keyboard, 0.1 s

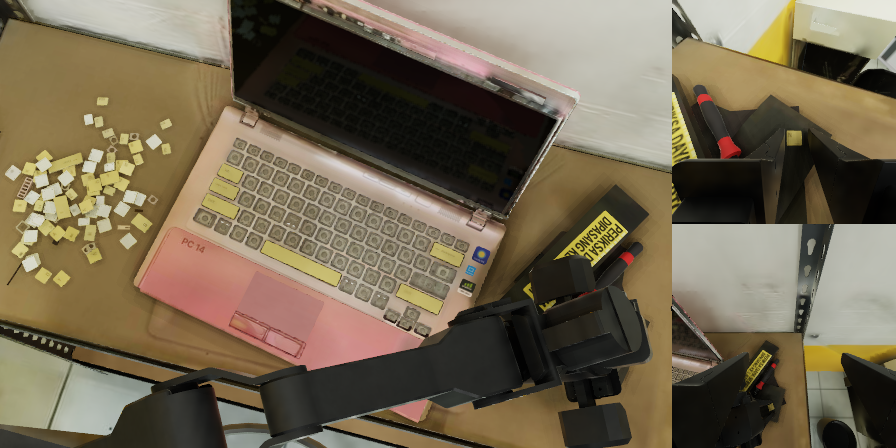R 354 614 145, 18 67 72, 97 1 -25, 85. L 290 854 110, 71 70 9, 14 -1 -99, 21. Camera 877, 0 96 28, 100 0 0

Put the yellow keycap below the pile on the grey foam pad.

L> r1 z5
